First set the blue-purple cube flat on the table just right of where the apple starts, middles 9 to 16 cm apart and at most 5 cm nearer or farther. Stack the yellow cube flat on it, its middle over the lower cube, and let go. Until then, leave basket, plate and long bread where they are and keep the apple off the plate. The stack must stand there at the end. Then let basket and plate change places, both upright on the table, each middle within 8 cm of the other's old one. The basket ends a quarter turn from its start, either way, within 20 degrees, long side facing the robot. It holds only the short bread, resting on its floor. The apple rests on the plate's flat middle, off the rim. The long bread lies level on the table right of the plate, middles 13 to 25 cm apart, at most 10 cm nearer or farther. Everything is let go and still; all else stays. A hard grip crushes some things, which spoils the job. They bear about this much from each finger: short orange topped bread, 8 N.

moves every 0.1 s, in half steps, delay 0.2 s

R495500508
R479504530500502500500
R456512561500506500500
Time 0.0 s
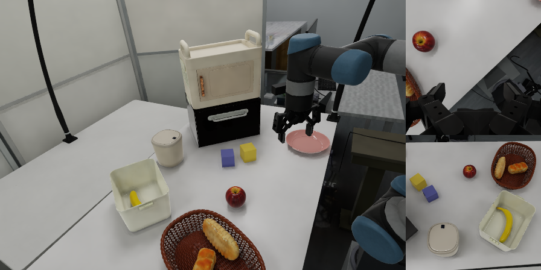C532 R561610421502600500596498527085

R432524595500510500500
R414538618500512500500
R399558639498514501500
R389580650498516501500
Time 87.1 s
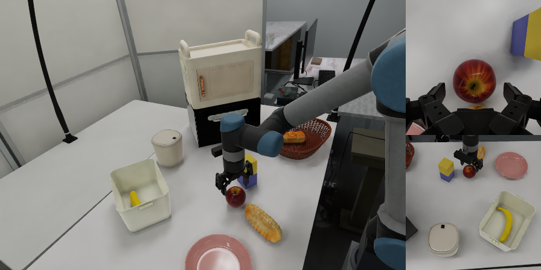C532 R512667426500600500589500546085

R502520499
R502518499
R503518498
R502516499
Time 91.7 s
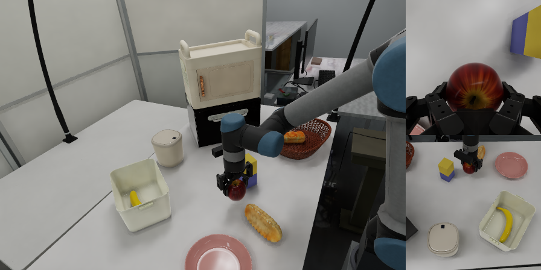C532 R513666425500600500589500546073

R498496501
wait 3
R490498485500496500490
R468498445500486500490
R438498387500470500490
R419498331500456500490
R421498292500448500490
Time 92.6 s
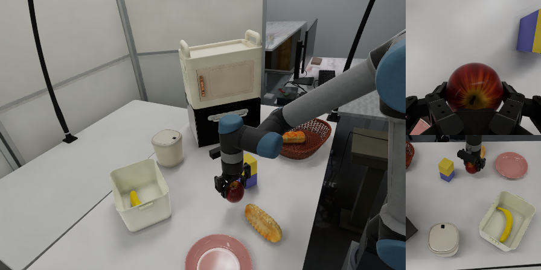C532 R508665417500600500585500553073

R434498275499448498490
R453500284499452498490
R472500317499460498490
R489502377500472500490
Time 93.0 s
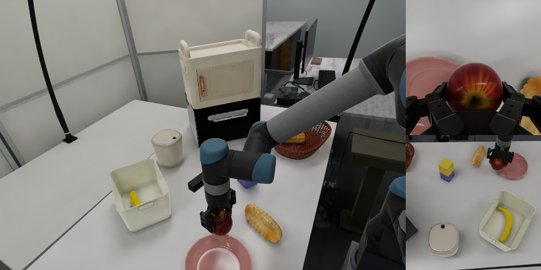C532 R495664378500600500564500577073

R497504443500486500490
R500504486
hold
hold
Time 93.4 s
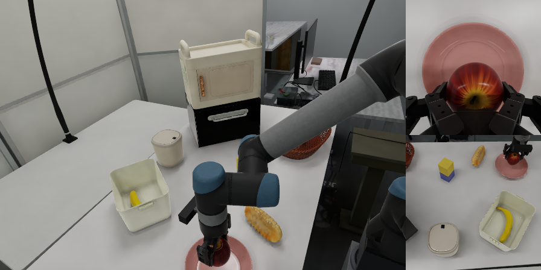C532 R493664363500600500554500584073

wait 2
R500512500
R500518500
R502522499
R502520499
R502520499
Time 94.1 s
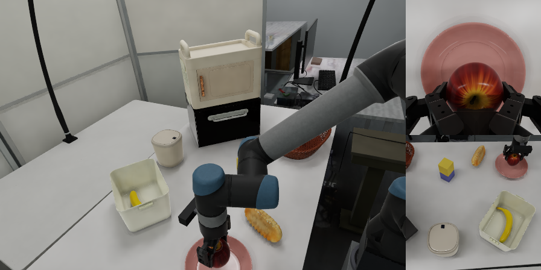C532 R493666363500600500553500585073

R502520499
R504518500
R504516500
R504514500
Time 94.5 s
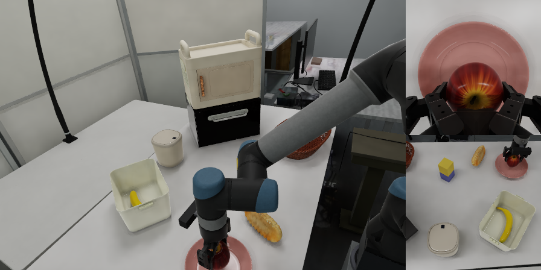C532 R493669363499600500553500585073

R502514499
R503514498
R503514498
R504512500
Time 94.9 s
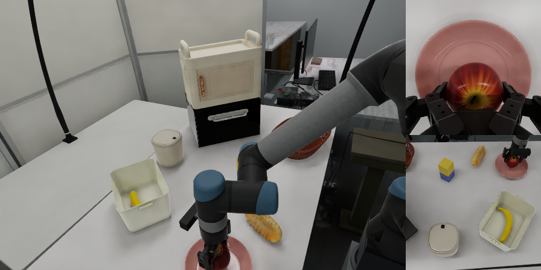C532 R493670363500600500553500585073

R503510501
R502510499
R502510499
R503510498
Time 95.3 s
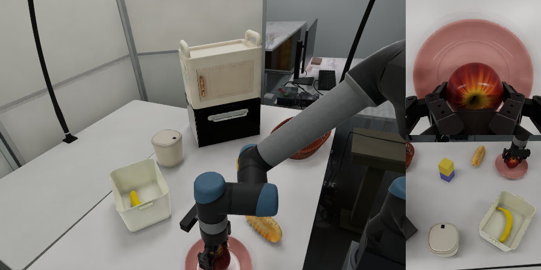C532 R493672363500600500553500585073

R504508500
R504508500
R502510499
R502510499
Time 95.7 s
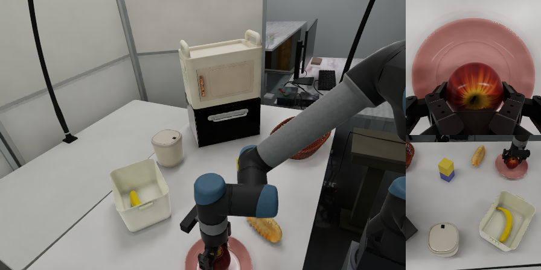C532 R493673363500600500553500585073

R502510499
R504508500
R504508500
R504506500
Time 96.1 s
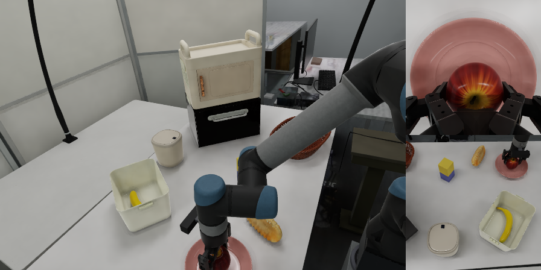C532 R493674363500600500553500585073

R502504499
R502504499
hold
R502502499500500500514
R502502499500500500512
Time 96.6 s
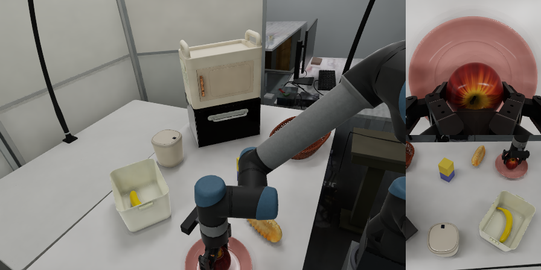C532 R493674363500600500553500585073

R502490499499500498512
R502476499499500498507
R500466500
R498464501
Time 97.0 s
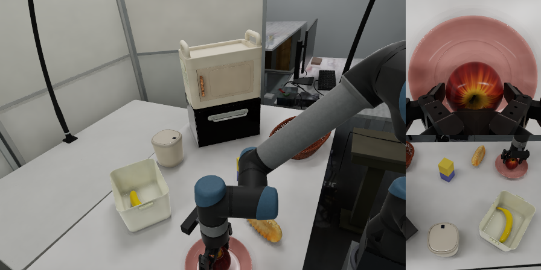C532 R494673362501600500553500585085

R497462502
R497462502
R497462502
R496460500
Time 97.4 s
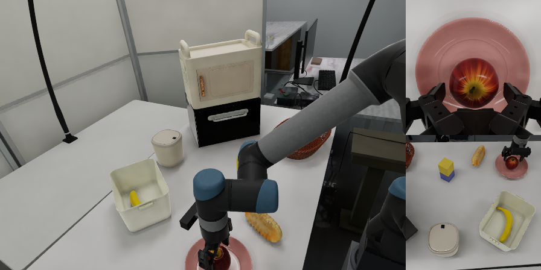C532 R494667362501600500553500585085

R496458500
R496458500
R497460502
R497460502
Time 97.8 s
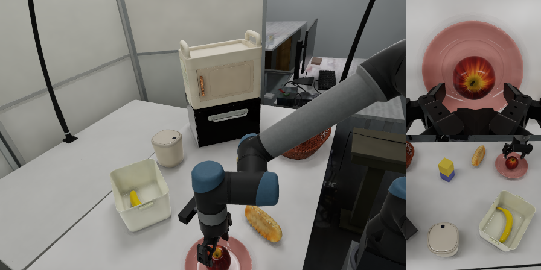C532 R494662362501600500553500585085

R496472500
R496484500
R496492500
R498492501
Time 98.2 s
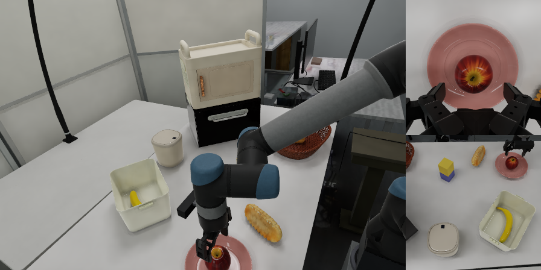C532 R494657363501600500553500585085

R498494501
R498496501
hold
hold
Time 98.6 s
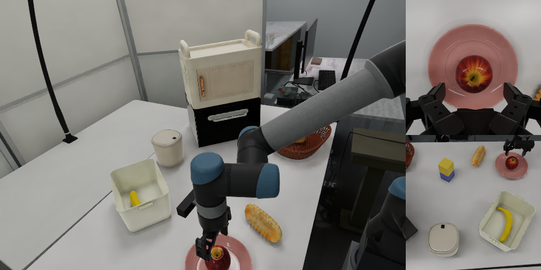C532 R494657363500600500553500585085

hold
hold
hold
hold
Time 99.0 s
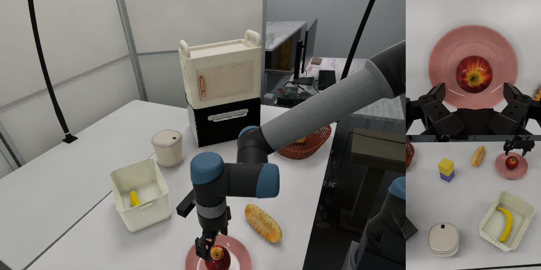C532 R493657363500600500553500585085

hold
hold
hold
hold
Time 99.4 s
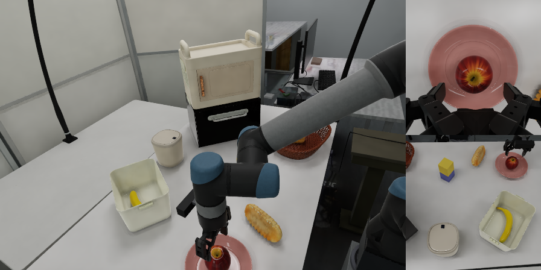C532 R493657363500600500553500585085

hold
hold
hold
hold
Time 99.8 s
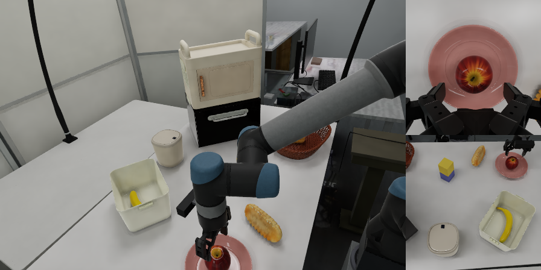C532 R493657363500600500553500585085

done
